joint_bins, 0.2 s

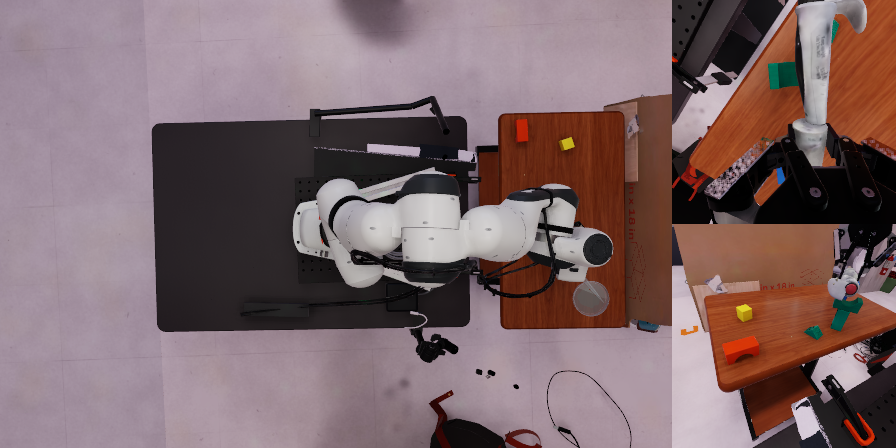R joints 20 13 -22 -131 9 143 41, 525 -19 118, -1 1 -100, 76 65 -1, 37. Camera 9 69 2018, -3 -3 -100, 100 2 -3

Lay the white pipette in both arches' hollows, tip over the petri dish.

127 130 129 127 130 131 126 0
